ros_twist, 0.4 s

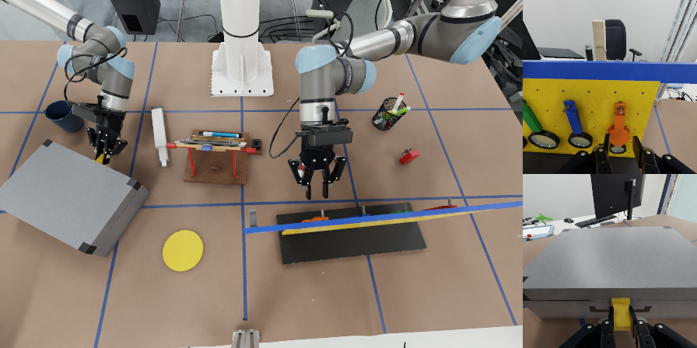R 448 -463 74, 70 -36 -62, -46 -89 0, 25. L 656 177 246, 77 4 -64, 5 -100 0, 40. Camera 849 3 804, -41 7 -91, 6 100 5

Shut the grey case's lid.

right_twist: {linear: {x: 0.001, y: 0.002, z: 0.006}, angular: {x: 0.00, y: 0.01, z: 0.00}}
right_gripper: {position: 0.004}
left_twist: {linear: {x: -0.003, y: 0.006, z: -0.001}, angular: {x: 0.00, y: 0.01, z: 0.00}}
left_gripper: {position: 0.041}
